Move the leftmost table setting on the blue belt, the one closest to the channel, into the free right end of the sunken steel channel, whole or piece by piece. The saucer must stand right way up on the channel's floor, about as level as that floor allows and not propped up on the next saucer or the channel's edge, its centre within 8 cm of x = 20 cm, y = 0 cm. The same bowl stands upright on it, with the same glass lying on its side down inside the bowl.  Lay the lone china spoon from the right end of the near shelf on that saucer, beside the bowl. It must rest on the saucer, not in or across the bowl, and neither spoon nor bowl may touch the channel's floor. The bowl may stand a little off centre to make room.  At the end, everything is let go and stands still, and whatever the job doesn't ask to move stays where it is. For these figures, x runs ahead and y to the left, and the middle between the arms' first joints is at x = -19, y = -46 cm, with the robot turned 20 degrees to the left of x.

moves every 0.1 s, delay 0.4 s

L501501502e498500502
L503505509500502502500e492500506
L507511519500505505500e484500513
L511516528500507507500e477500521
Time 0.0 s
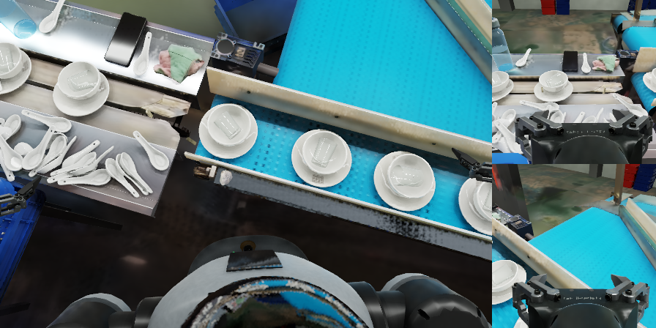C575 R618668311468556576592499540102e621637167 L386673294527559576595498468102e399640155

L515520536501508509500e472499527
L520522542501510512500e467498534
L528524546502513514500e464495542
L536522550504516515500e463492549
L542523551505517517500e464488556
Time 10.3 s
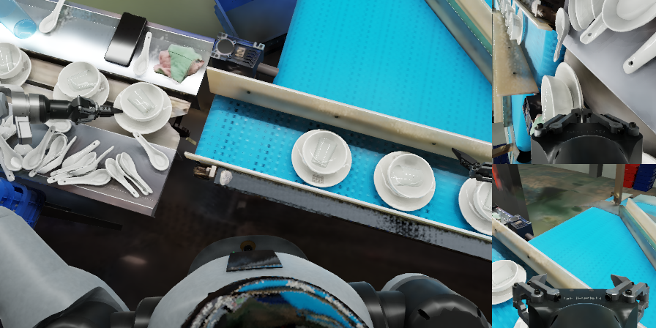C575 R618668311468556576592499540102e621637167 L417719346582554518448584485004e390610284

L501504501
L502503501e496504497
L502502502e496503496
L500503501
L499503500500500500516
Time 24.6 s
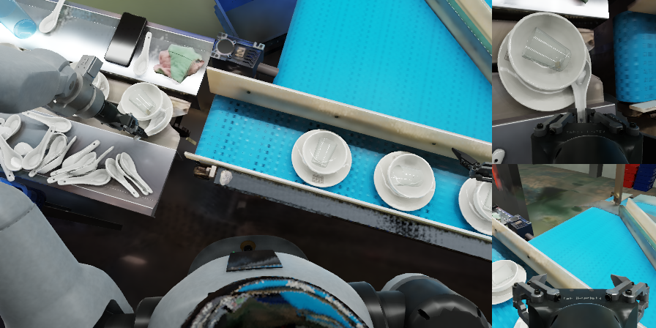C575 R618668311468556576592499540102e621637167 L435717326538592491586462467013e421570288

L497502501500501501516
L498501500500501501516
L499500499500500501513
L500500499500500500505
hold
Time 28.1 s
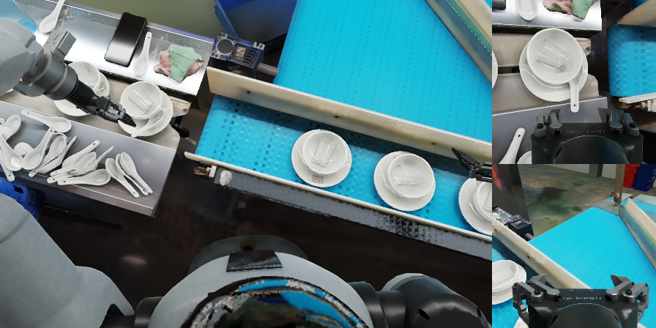C575 R618668311468556576592499540102e621637167 L428699328537593491587462467060e424561282

hold
hold
hold
hold
hold
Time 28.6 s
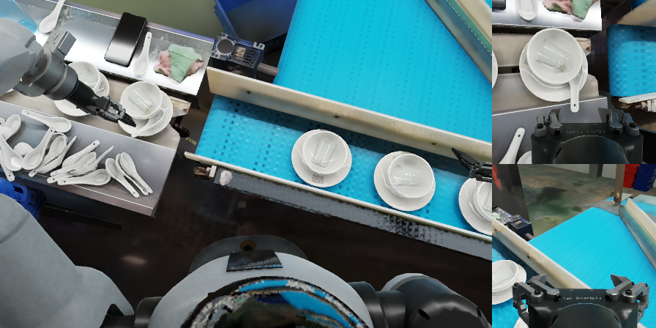C575 R618668311468556576592499540102e621637167 L428699328537593491587462467060e424561282

done
